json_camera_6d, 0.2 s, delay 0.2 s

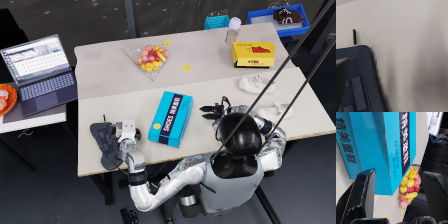R 151 2 1126, -84 -2 55, -41 -64 -65, 39. L -176 71 1094, -18 -43 88, 96 10 24, 83. Camera 1088, 0 -55 -84
{"right": {"position": [0.151, 0.002, 1.126], "rotation": [-0.359, 0.772, -0.525, -0.412, -0.636, -0.652], "gripper": 0.039}, "left": {"position": [-0.176, 0.071, 1.094], "rotation": [0.194, -0.897, -0.397, 0.965, 0.101, 0.243], "gripper": 0.083}}

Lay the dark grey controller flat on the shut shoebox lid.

{"right": {"position": [0.151, 0.002, 1.126], "rotation": [-0.359, 0.772, -0.525, -0.412, -0.636, -0.652], "gripper": 0.038}, "left": {"position": [-0.252, 0.118, 1.128], "rotation": [-0.063, -0.966, -0.252, 0.901, -0.164, 0.401], "gripper": 0.083}}
